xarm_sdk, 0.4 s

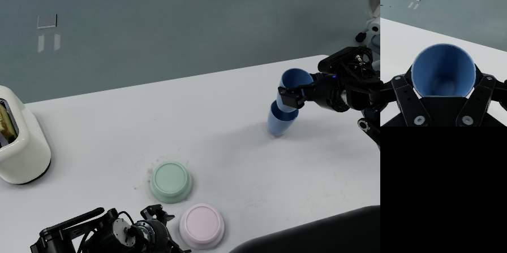R 515 -290 218, 70 23 -67, 31 -95 0, 76. L 253 49 57, 12 -50 -86, 97 24 -1, 87. Camera 87 60 914, 46 -10 -88, -21 -98 0
right.set_servo_cartesian([515.3, -290.3, 218.5, -179.9, -47.9, 18.1])
right.set_gripper_position(741)
left.set_servo_cartesian([253.1, 48.5, 57.4, -179.6, 30.6, 103.9])
left.set_gripper_position(846)

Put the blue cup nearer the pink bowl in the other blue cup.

right.set_servo_cartesian([515.6, -291.5, 212.0, -179.7, -48.0, 17.8])
right.set_gripper_position(342)
left.set_servo_cartesian([257.6, 49.9, 57.2, -179.9, 29.6, 103.8])
left.set_gripper_position(850)
